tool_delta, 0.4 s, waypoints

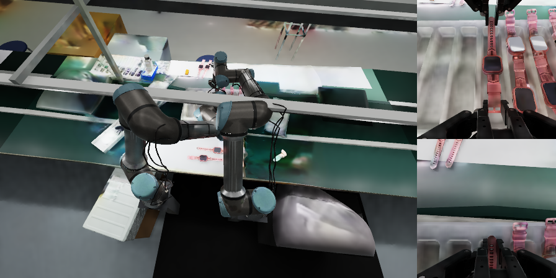R 84 967 926, 0 99 16, 100 0 -3, 17. L 79 971 723, 1 92 40, 100 0 -3, 24. Camera 1058, 2 88 47, 100 -2 0

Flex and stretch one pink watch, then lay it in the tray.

R497498509500500500483 L497500506500500500476
